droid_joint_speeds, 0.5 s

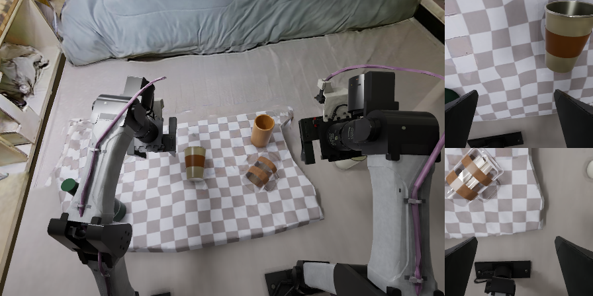R joints -12 86 112 -87 -4 -11, 279 -301 257, 48 -2 -87, -1 -100 2, 87. L joints -16 123 136 -87 2 -9, 404 120 155, 26 -11 -96, -14 -99 8, 87. Camera 57 -17 755, 48 -8 -87, -16 -99 0

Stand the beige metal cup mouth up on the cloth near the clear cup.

[0.00, 0.00, 0.00, 0.00, 0.00, 0.00, 0.00, -0.24, 0.31, 0.16, -0.03, 0.01, -0.20, 0.00]
